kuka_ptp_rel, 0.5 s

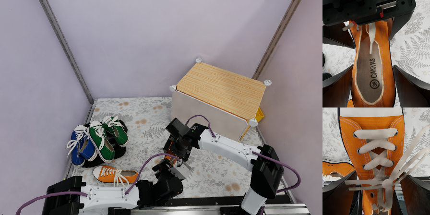R joints 48 101 82 -52 3 75, 245 6 137, 27 21 -94, -41 -86 -31, 70. L joints -79 75 36 2 -51 2, 186 31 143, 86 -35 -37, -50 -71 -49, 64. Camera -110 64 894, 66 -1 -75, -2 -100 0

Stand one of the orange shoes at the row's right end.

R: PTP_REL {A1 0.02, A2 -0.05, A3 -0.07, A4 -0.04, A5 -0.08, A6 -0.05}
R: GRIP(29.0)
L: PTP_REL {A1 -0.12, A2 0.04, A3 0.01, A4 1.41, A5 -0.53, A6 0.36}
L: GRIP(86.7)
